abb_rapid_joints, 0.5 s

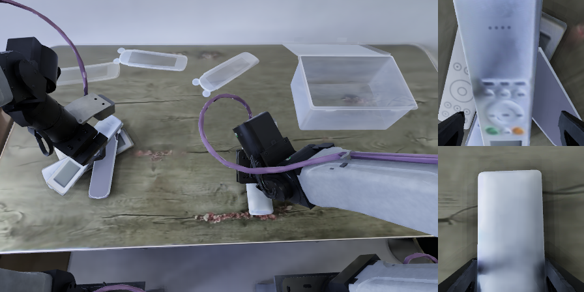R joints 32 87 30 -7 15 28, 274 -111 22, 50 1 -86, 0 -100 -1, 51. L joints 7 94 58 -46 3 43, 303 258 68, 13 -4 -99, -58 -81 -5, 75. Camera 34 0 557, 47 -5 -88, -4 -100 3
T_ROB_R: MoveAbsJ [31.6,86.8,29.9,-6.5,15.0,28.3], vmax, fine, tool0;
T_ROB_R: g_MoveTo 50.9;
T_ROB_L: MoveAbsJ [7.1,94.2,58.0,-46.4,3.1,42.6], vmax, fine, tool0;
T_ROB_L: g_MoveTo 74.6;

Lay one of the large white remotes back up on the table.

T_ROB_R: MoveAbsJ [30.9,89.1,29.3,-2.8,13.6,28.8], vmax, fine, tool0;
T_ROB_R: g_MoveTo 36.7;
T_ROB_L: MoveAbsJ [6.8,96.6,55.1,-38.4,2.8,41.9], vmax, fine, tool0;
T_ROB_L: g_MoveTo 75.3;
